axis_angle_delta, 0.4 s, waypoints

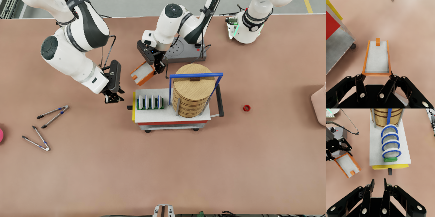R 490 -178 197, 1 36 -93, 100 1 1, 36. L 284 -55 100, 10 -32 -94, -83 -55 10, 75. Camera 829 27 933, -35 -2 -94, 0 100 -2

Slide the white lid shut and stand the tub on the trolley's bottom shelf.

right position: 4.8 1.5 1.1; rotation: 0.87 0.27 0.40 4.0; gripper: 3.6
left position: -0.3 1.1 0.3; rotation: 0.17 -0.34 0.93 21.7; gripper: 3.5
